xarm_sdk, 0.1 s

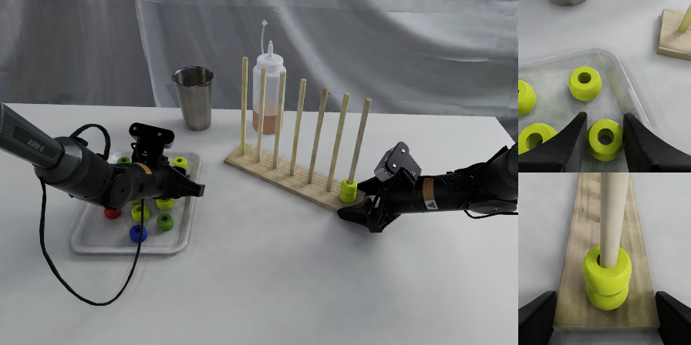R 432 -176 12, 39 72 -58, 87 -50 -2, 71. L 459 155 21, 75 -21 -63, -28 -96 0, 27. Camera -62 -20 513, 74 3 -67, 5 -100 2
right.set_servo_cartesian([431.9, -176.3, 11.7, -177.9, -54.8, 58.6])
right.set_gripper_position(606)
left.set_servo_cartesian([459.2, 155.2, 21.3, -179.9, -51.2, -16.1])
left.set_gripper_position(231)

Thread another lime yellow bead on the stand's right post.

right.set_servo_cartesian([432.0, -176.4, 11.7, -177.9, -54.8, 58.5])
right.set_gripper_position(535)
left.set_servo_cartesian([459.4, 155.3, 24.5, -179.9, -51.3, -16.1])
left.set_gripper_position(105)
